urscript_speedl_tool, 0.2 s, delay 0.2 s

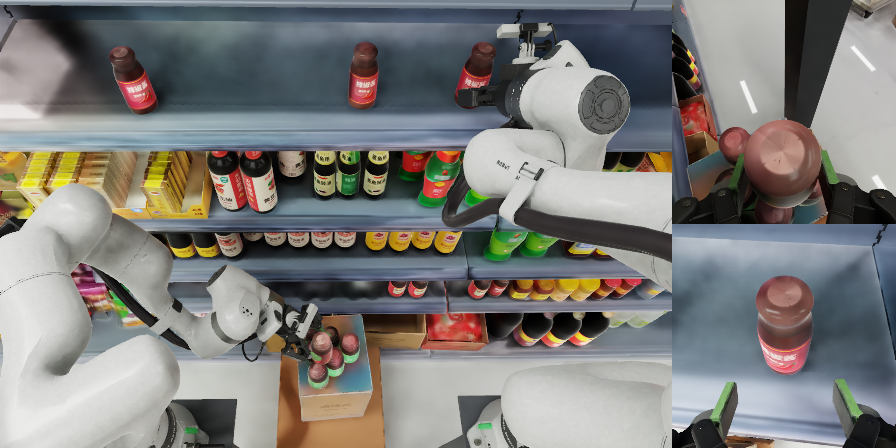R 297 621 675, -11 64 76, 99 0 14, 80. L -17 1208 363, 71 64 -28, -36 -1 -93, 57. Camera 1025, 1 85 52, 100 -2 0

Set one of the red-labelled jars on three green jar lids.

speedl(in_tool([0.024, 0.003, 0.033, 0.00, 0.00, 0.00]), a=5) # right
rq_move(17) # right
speedl(in_tool([-0.004, 0.000, 0.003, 0.00, 0.00, 0.00]), a=5) # left
rq_move(137) # left
